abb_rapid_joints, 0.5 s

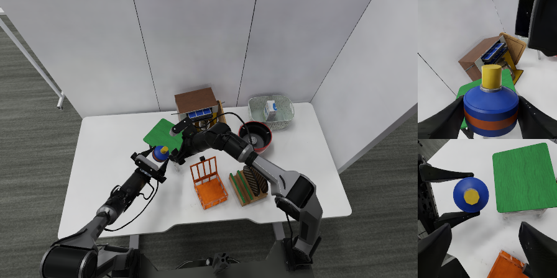R joints 48 111 -109 12 57 -2, 316 97 270, 25 57 -78, 75 -63 -22, 78. L joints -7 73 -23 35 -35 3, 328 175 218, 83 -49 -26, -55 -71 -43, 58. Camera -97 25 1035, 51 -4 -86, -6 -100 0
T_ROB_R: MoveAbsJ [47.8,111.0,-108.7,12.3,57.2,-1.9], vmax, fine, tool0;
T_ROB_R: g_MoveTo 77.7;
T_ROB_L: MoveAbsJ [-6.8,72.8,-22.6,35.0,-35.4,2.6], vmax, fine, tool0;
T_ROB_L: g_MoveTo 57.7;

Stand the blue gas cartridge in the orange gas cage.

T_ROB_R: MoveAbsJ [46.0,115.1,-113.6,21.6,57.3,-12.7], vmax, fine, tool0;
T_ROB_R: g_MoveTo 77.6;
T_ROB_L: g_MoveTo 17.3;
